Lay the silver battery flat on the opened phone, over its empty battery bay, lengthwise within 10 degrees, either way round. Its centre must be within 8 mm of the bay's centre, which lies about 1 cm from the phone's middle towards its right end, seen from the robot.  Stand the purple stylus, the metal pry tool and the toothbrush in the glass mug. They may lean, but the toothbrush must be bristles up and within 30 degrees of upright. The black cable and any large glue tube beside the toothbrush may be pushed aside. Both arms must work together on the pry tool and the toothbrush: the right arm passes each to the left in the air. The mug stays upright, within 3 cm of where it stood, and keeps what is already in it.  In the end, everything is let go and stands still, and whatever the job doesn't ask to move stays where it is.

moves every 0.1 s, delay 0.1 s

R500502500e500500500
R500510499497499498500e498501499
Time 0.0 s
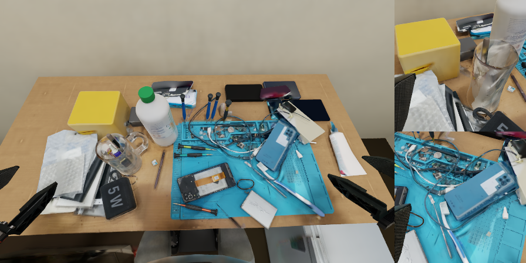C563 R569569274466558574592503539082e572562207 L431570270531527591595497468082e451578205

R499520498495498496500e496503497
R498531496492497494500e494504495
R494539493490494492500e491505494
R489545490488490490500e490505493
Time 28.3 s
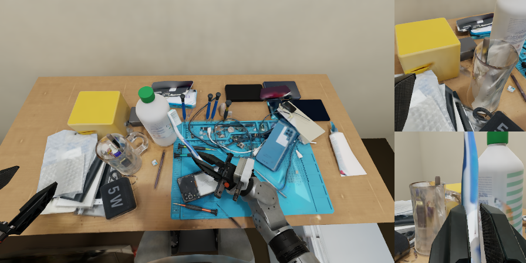C563 R498584283414472543544505590009e553582224 L431570270531527591595496468082e451578205

R483489494504494503491e496502506
R490492495503496502491
R492493496503497501491
R493493496503497501491
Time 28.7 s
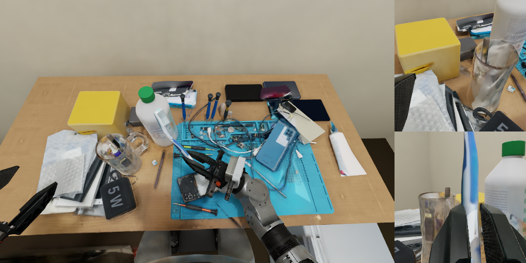C563 R495582282414469539541503591009e551582226 L431570270531527591595496468082e451578205

R493493496503497501491
R493492496503497501491
R494493497502498501491
R496495498
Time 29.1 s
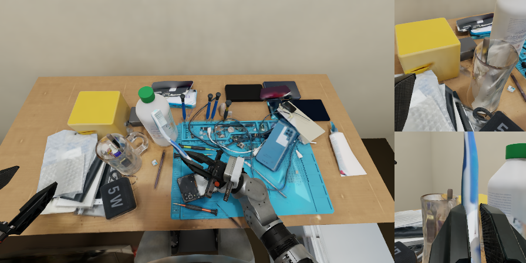C563 R493581282413468538539502592009e551583226 L431570270531527591595496468082e451578205

R498498499
hold
hold
hold
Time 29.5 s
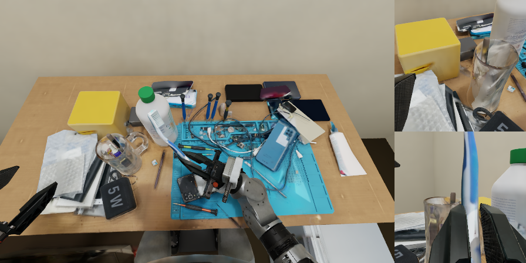C563 R493580281413467537538501592009e551583227 L431570270531527591595496469082e451578205

hold
L502501501e500500500
L507502504500503499500e500500500
L515505508501507498500e501500500
L524506512502511496500e501501500
L532507515503514494500e502501500
L540508516504515491500e503501500
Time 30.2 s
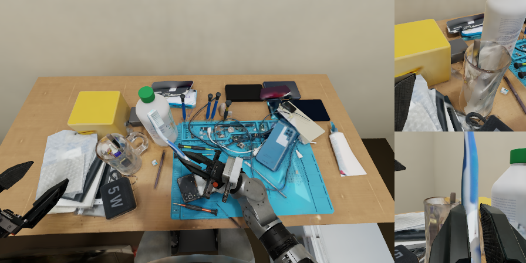C563 R493580281413467537538501592009e551583227 L436572273539526589592495462082e451578205

L546507515505517489500e504502500
L552505514506518487500e505502500
L555502512506518485500e504502501
L557499509506517483500e505502500
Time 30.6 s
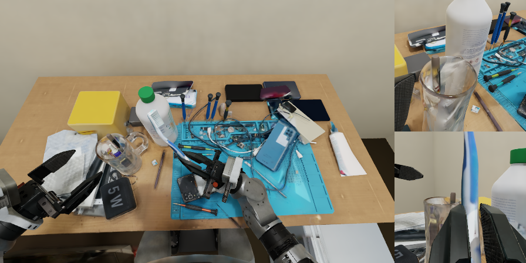C563 R493580281413467537538501592009e551583227 L451575278557516581582487445082e452579205

L557496506506515482500e506502500
L555493502505514480500e506502499
L551490500505513480500e506502499
L545488498504511480500e505502500
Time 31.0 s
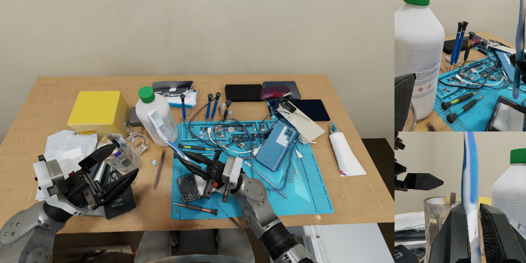C563 R493580281413467537538501592009e551583227 L469575281571499571568475431082e454579205

L539488497503509482500e505501499
L533489496502507484500e505501499
L525490496501505487500e504501499
L516492497501503490500e503501500
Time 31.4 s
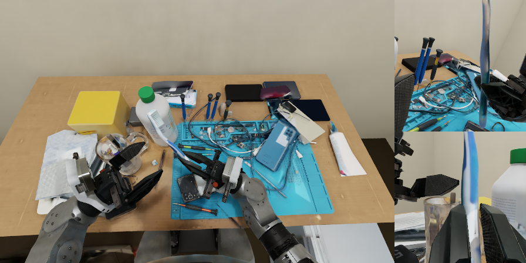C563 R493580281413467537538501592009e551583227 L481572280576484564556466425082e455579205

L509493498501502494500e502501500
L505494499501501496500
L503495500
L503495500
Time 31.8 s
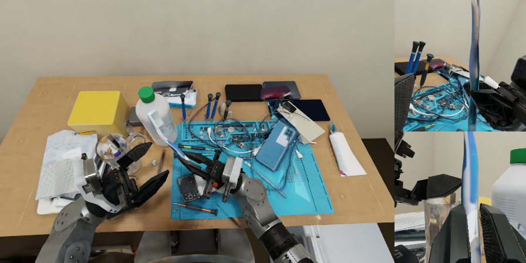C563 R493580281413467537538501592009e551583227 L483572280575481563554463424082e456579205

L503496499
L503496499
L502496499
L501497499
hold
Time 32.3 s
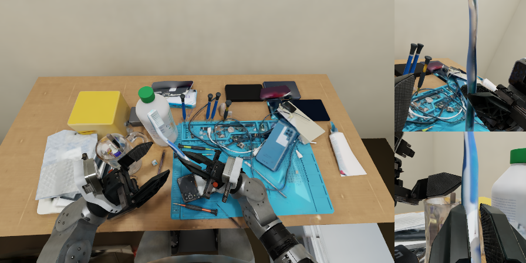C563 R493580281413467537538501592009e551583227 L484571280575479562553462424082e456579205

hold
hold
L504495504500500500480
L507490509500500500480
